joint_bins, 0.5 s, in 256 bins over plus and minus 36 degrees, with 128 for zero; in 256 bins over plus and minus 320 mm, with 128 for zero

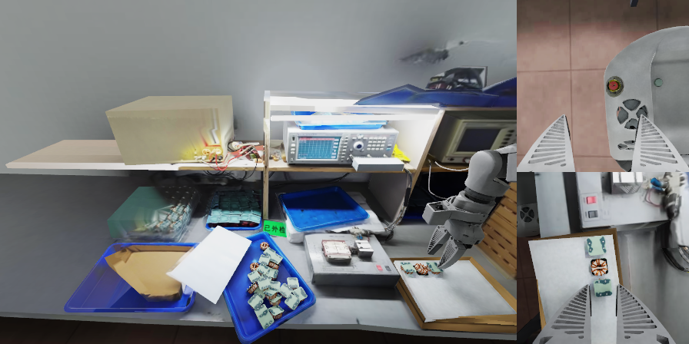R joints 67 -64 -153 -69 27 1 60, 488 -543 111, 0 0 -100, 99 -13 0, 44. L joints 99 5 -1 -118 0 63 -1, 88 273 -229, 10 5 -99, -7 -100 -6, 119. Base. Camera 46 25 676, 87 0 -49, 0 -100 0

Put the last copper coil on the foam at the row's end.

128 151 141 110 158 87 113 94 128 128 128 128 128 128 128 253 128 128 128
